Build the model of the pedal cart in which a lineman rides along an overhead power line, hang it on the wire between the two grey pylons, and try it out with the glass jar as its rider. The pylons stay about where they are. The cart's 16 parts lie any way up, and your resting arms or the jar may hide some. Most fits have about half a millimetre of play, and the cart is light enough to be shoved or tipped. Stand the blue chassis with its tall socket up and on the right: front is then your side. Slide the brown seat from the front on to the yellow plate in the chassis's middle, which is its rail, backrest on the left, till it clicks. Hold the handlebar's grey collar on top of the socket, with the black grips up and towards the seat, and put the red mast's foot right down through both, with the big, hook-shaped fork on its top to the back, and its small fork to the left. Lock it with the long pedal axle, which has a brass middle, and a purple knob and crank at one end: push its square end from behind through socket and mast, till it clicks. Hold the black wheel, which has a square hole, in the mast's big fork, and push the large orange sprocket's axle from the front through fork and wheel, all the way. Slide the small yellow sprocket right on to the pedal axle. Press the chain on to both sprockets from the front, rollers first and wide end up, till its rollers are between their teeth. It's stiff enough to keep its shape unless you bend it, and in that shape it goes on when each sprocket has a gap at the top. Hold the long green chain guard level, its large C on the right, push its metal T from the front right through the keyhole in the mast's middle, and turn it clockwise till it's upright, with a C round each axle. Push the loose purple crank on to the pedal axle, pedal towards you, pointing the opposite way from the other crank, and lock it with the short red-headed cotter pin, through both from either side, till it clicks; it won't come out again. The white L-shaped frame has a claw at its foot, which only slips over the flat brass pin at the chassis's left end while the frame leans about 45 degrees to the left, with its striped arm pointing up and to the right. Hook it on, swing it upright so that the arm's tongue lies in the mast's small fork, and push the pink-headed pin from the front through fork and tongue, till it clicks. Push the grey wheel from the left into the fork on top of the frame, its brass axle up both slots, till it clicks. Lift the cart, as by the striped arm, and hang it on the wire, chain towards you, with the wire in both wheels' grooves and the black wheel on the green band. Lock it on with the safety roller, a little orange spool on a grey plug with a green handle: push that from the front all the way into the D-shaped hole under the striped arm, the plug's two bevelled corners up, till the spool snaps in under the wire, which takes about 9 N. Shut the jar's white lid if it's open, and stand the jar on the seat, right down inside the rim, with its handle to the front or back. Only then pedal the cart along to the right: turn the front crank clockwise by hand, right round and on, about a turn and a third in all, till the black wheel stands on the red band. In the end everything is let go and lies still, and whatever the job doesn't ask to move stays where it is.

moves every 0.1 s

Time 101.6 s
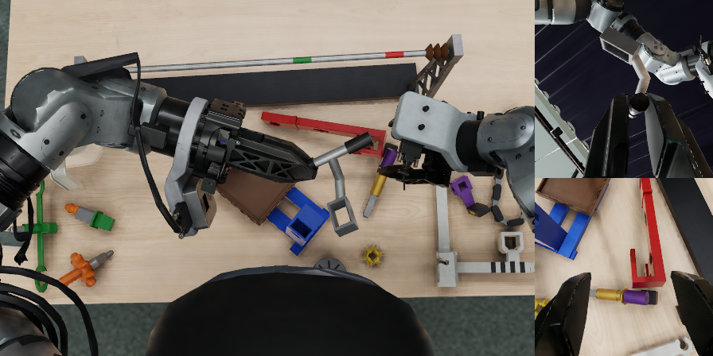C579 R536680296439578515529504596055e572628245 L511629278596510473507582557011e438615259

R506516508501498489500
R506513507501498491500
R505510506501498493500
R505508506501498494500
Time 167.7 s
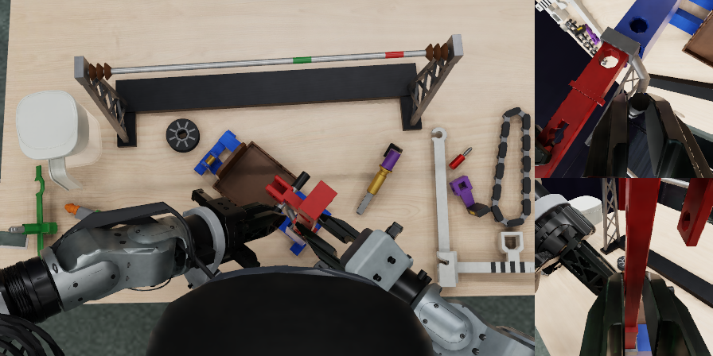C579 R509658272426524563565501576011e580625222 L503675275572562531432551553011e432626242

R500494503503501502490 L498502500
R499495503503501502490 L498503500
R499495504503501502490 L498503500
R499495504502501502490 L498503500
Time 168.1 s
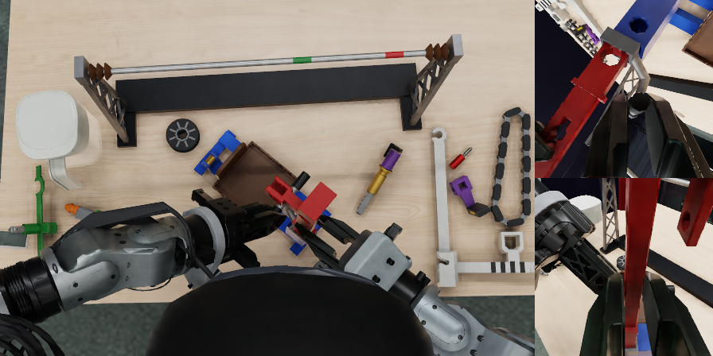C579 R509659272426524563565501576011e579625222 L503675275572562531432551553011e432626242

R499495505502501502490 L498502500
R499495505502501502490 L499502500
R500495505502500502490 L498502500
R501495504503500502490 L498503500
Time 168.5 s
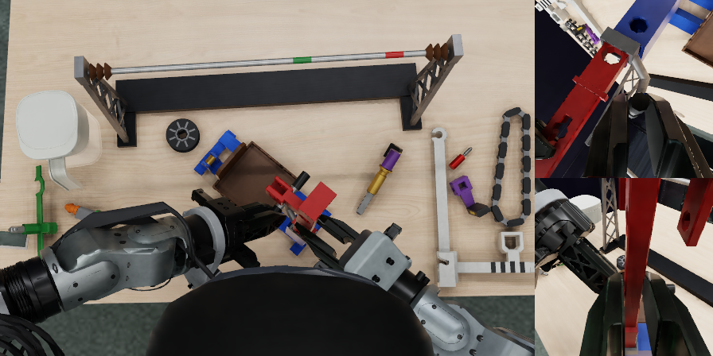C579 R509659272426523563565501576011e579626222 L503675275572562531432551553011e432626242

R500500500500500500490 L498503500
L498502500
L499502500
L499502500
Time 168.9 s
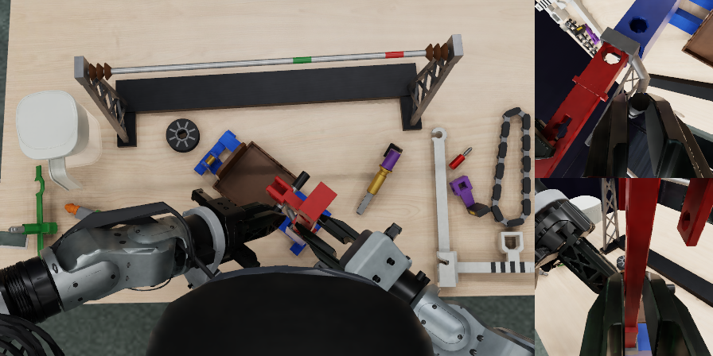C579 R509659272426523563565501576011e579626222 L503675275572563531432551553011e432626242

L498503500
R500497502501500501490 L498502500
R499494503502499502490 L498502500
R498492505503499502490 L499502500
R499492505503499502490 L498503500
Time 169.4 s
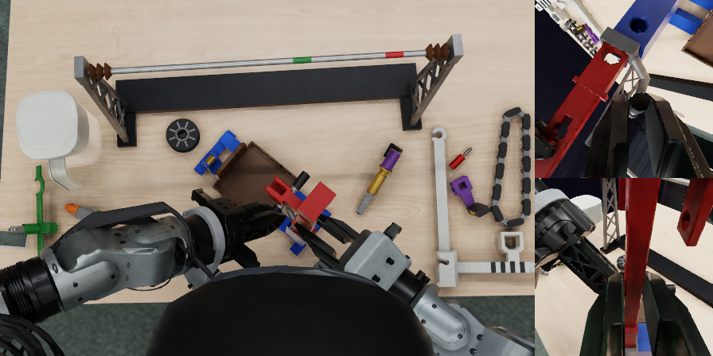C579 R509659272426523563565501576011e579626222 L503675275572563531432551553011e432626242

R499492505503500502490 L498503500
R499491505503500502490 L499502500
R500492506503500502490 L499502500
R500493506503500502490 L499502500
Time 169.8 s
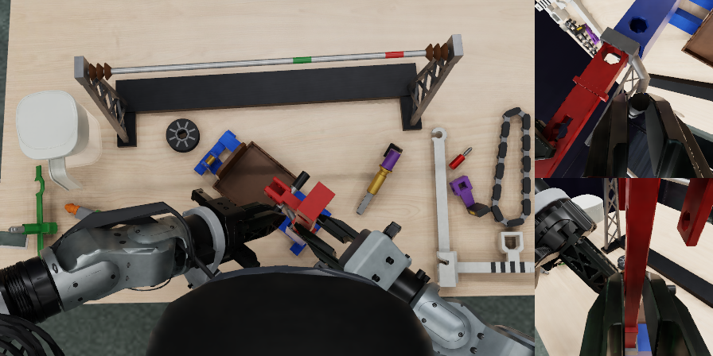C579 R509659272425524562564500577011e579626222 L503675275572563531432551553011e432626242

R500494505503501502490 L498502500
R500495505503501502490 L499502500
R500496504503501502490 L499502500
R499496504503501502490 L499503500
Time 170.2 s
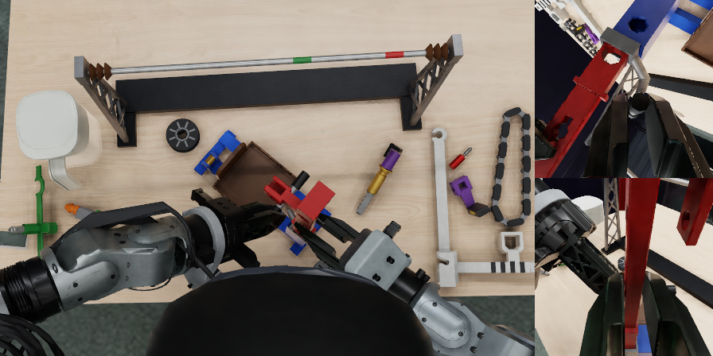C579 R509659272425523562564501577011e579626222 L503675275572563531432551553011e432626242

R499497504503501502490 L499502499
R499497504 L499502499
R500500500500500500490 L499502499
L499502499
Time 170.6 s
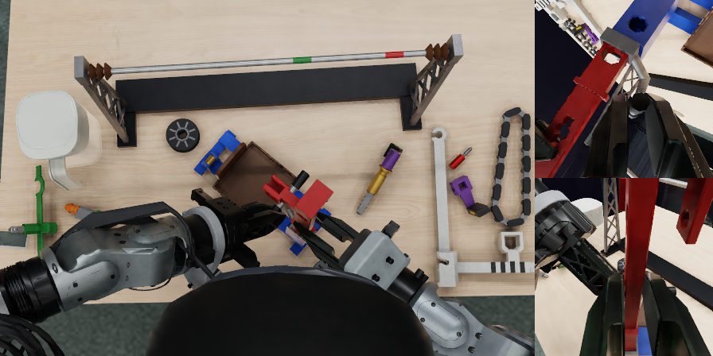C579 R509659272425522563564501577011e579626222 L503675275571563531432551553012e432626242

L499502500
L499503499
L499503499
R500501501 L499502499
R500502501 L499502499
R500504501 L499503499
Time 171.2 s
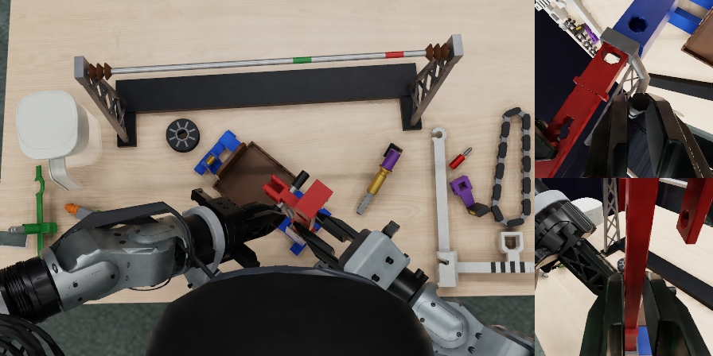C579 R509659272425521563564501577011e579626222 L503675275571563531432551553012e432626242

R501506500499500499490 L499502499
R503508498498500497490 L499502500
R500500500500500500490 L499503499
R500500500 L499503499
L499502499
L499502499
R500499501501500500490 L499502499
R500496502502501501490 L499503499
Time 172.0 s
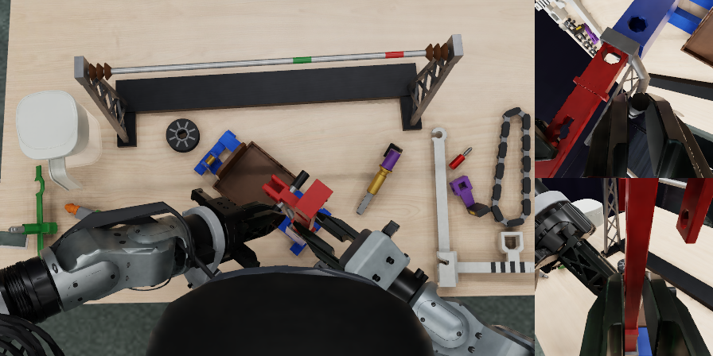C579 R509659272425521562564501577011e578627222 L503675275571563531432551553012e432626242

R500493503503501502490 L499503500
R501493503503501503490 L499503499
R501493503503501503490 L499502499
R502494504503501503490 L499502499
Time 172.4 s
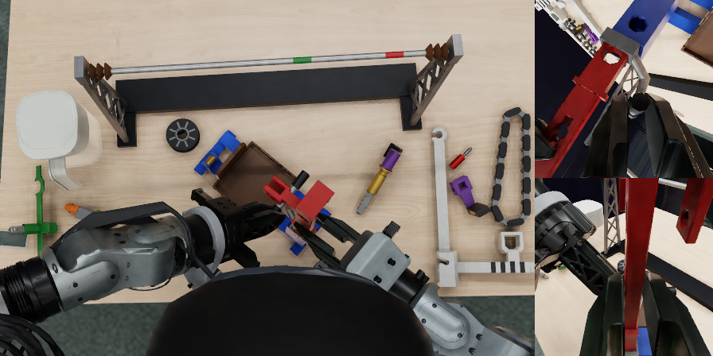C579 R509659272425520563564501577011e578627222 L503675275571563531432551553012e432626242

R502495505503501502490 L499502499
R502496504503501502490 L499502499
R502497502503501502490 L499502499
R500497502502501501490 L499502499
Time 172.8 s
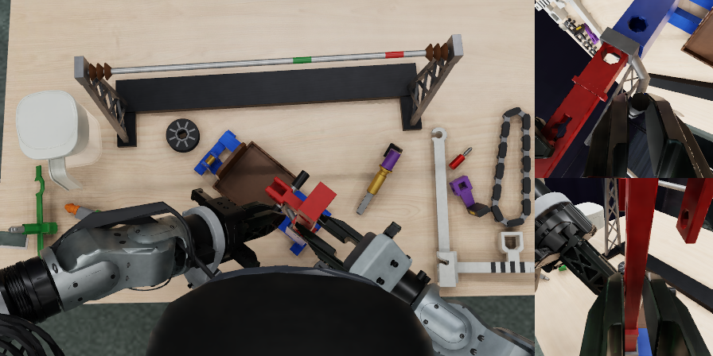C579 R509659272424518563564501577011e578627221 L503675275571563531432551553012e432626242

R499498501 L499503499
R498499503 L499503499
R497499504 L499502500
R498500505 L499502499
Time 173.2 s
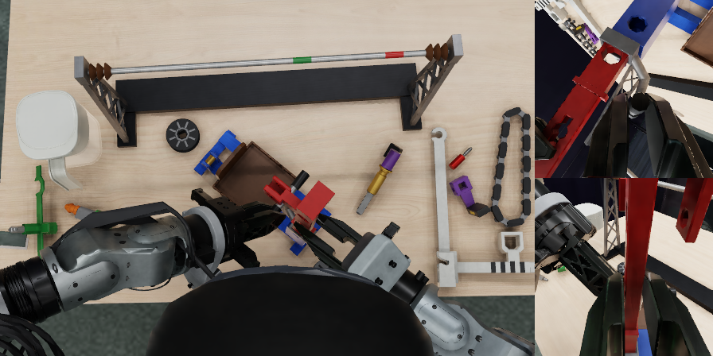C579 R509659272424518563564500577011e578627221 L503675275571563531432551553012e432626242

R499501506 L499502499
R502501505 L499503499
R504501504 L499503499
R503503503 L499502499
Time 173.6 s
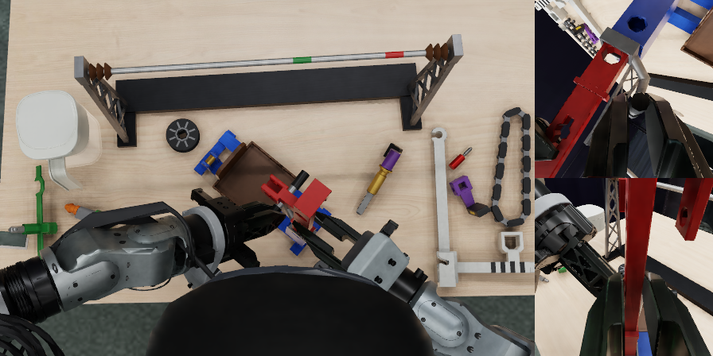C579 R509659273423517562563500578011e577628221 L503675275571563531432551553011e432626242

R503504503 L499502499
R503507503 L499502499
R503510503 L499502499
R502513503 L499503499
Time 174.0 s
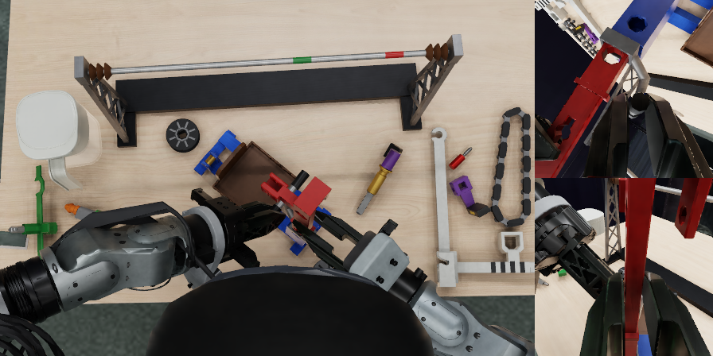C579 R508659273423514563563501577011e577629221 L503675275571563532432551553011e432626242

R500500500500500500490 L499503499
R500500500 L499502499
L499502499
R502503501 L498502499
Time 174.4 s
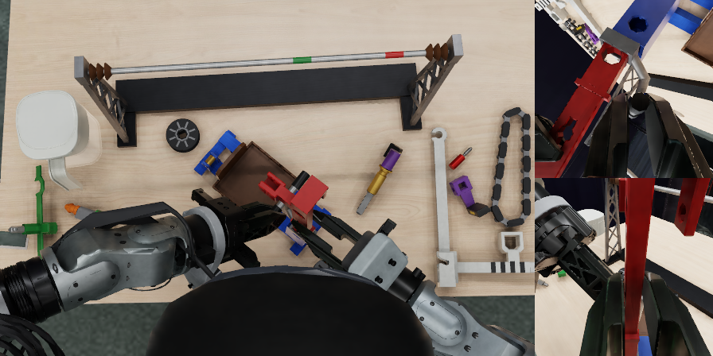C579 R508659273423514563563501577011e576629221 L503675275571563531432551553011e432626242

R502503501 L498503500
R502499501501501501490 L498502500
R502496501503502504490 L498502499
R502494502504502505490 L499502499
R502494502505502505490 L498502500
